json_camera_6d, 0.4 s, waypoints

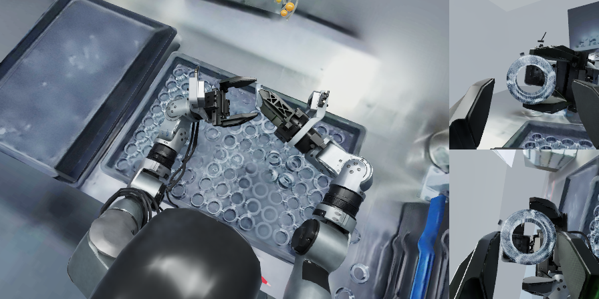R 72 -98 546, -71 -69 12, 2 15 99, 43. L 53 -100 552, 88 -10 -46, -1 97 -23, 67. Camera 710, 0 -33 -94
{"right": {"position": [0.072, -0.098, 0.546], "rotation": [0.702, -0.705, 0.099, 0.016, 0.154, 0.988], "gripper": 0.043}, "left": {"position": [0.053, -0.100, 0.552], "rotation": [-0.467, -0.208, -0.859, -0.011, 0.973, -0.230], "gripper": 0.067}}

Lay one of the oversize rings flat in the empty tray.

{"right": {"position": [0.070, -0.099, 0.544], "rotation": [0.699, -0.708, 0.102, 0.005, 0.148, 0.989], "gripper": 0.025}, "left": {"position": [0.064, -0.101, 0.548], "rotation": [-0.462, -0.207, -0.862, -0.006, 0.973, -0.231], "gripper": 0.027}}
